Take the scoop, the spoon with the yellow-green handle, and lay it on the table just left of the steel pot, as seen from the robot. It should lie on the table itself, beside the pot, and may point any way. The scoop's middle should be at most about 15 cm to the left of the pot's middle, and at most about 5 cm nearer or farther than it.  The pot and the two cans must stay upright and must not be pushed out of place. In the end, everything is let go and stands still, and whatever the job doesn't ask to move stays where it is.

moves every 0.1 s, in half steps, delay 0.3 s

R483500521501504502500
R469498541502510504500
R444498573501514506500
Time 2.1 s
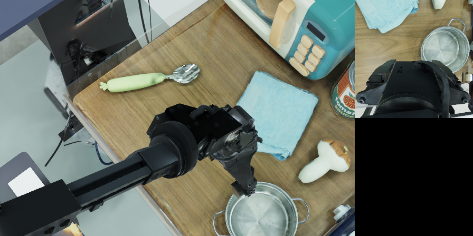C568 R519673301515599502447506585051

R427498594500520509500
R415500606501520511500
R413502612501520513500
R414510609501520513500
R418516603501520513500
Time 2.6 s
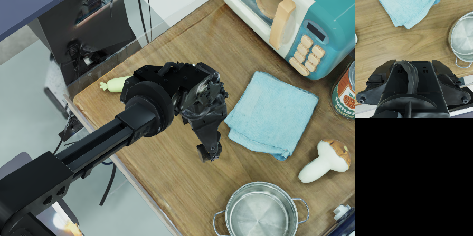C568 R505673318509600500465504594051

R432530581500512509500
R449544561500504504500
R470544536
R488540517
R497520508
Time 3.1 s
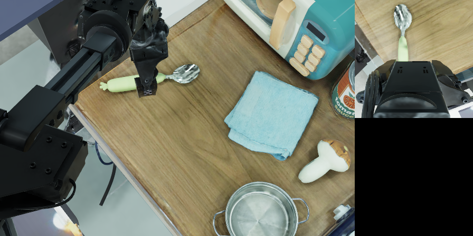C568 R486679340500600498480502598051

R502508504
hold
hold
hold
hold
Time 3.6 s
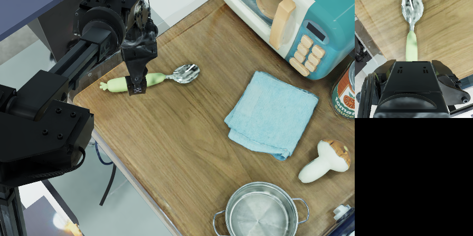C568 R485683341500600497480503598051

hold
hold
hold
R504518500
R508536498
R507542497
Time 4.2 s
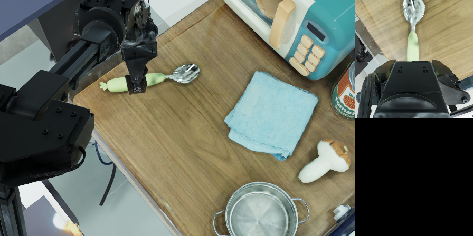C568 R485683342500600499480501598051

R503538496
R503530496
R502524495
R502514495498500501460
R503504496498500501460
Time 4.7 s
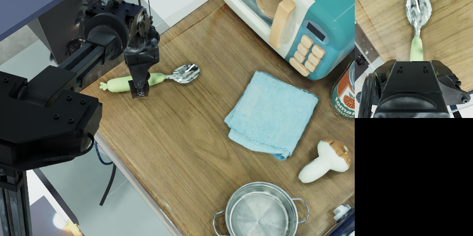C568 R486691343501600500480500598051

R503500496500500500464
R503500496500500500481
R504500498500500500481
R503502496500500500481
R503474496
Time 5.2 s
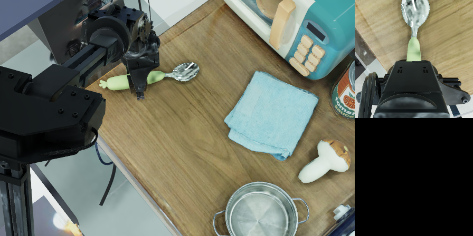C568 R486692343500600500480500598020

R504450494
R506438490
R509432491
R506458495
R504480500
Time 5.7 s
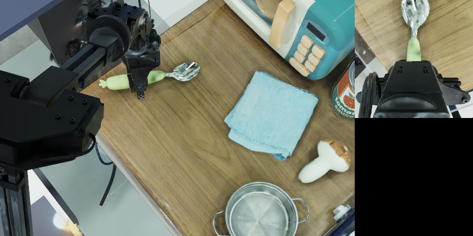C568 R486685341500600499480501598020

R502492499
R502492499
R502492499
R502492499
R501494502
R500496500
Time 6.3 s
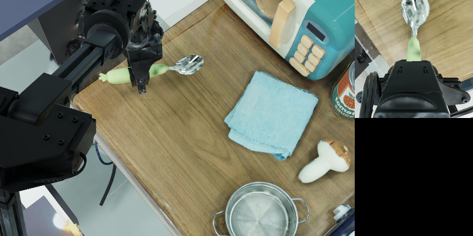C568 R487682341500600500480500598020

hold
hold
hold
hold
R511498481500504500490
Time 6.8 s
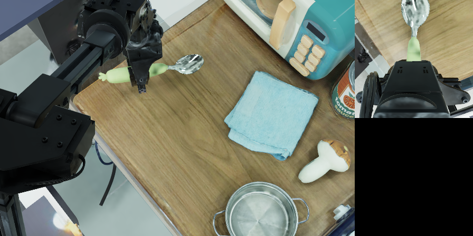C568 R487682341500600500480500598020

R522496461500506500490
R536496435500516500490
R546496419500522500490
R548500418502522499490
R547504421501522497490
R540514430501520497490
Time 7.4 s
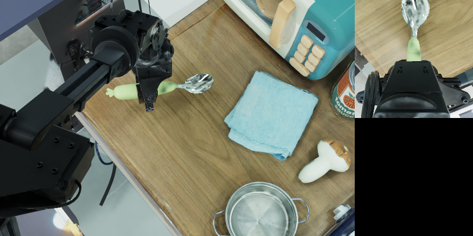C568 R493681329499600498488502599020

R535522439502516499490
R527532454500512500490
R520538466500512500490
R511540481500506500490
R505542487
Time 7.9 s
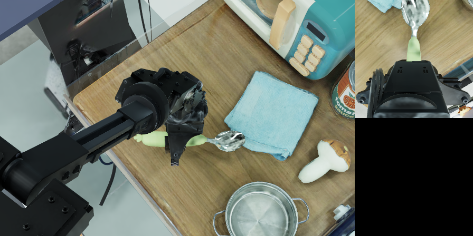C568 R502684313499600500503500600020

R501534493
R497528495
R499516498
R499510498
R499508498
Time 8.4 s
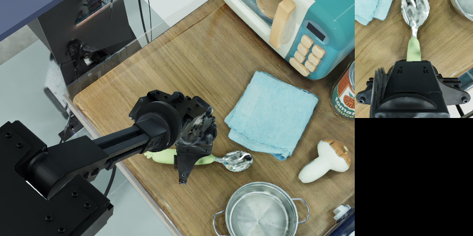C568 R504691310500600500506500600020

R499506498
R499506498
R499506498
R499506498
R499504498
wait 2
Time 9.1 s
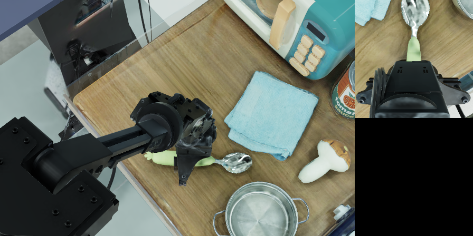C568 R504692310500600500506500600020

hold
R500500500500500500514
R500500500500502500514
R500500500500500500516
R500498500500500500506
R500478500
R500458500
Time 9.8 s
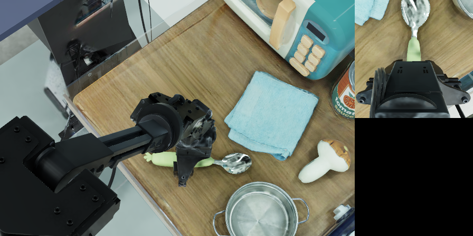C568 R504692310500600500506500600035

R501430502502502499510
R504412505503502496510
R507420506503500496510
R505434506503500496505
R504462505
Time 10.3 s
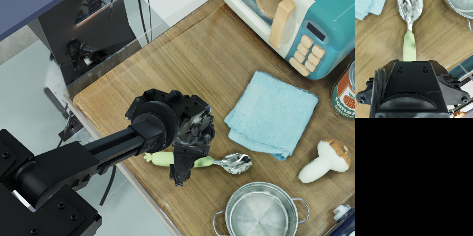C568 R503683309498600498506502600046

R504482505
R503492501
R501492502
R500492500
R503492501
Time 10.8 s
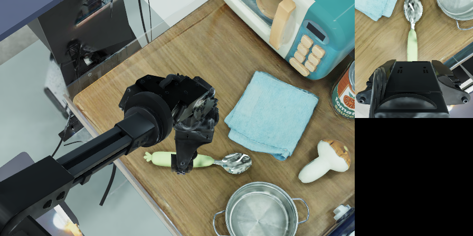C568 R503676309498600499506501600050

R501494502
hold
hold
hold
hold
hold
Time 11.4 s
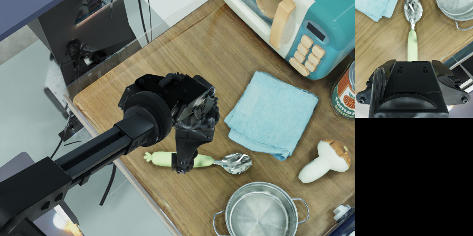C568 R503675309499600499506501600050

hold
hold
hold
hold
hold
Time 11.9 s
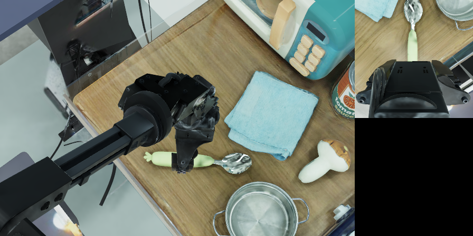C568 R504675309499600499506501600050

hold
hold
hold
hold
hold
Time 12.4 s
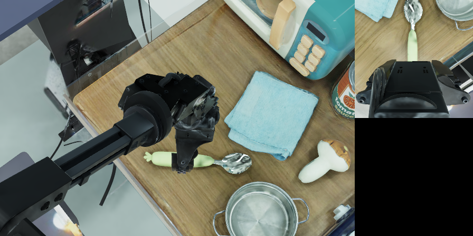C568 R504675309499600499506501600050

done
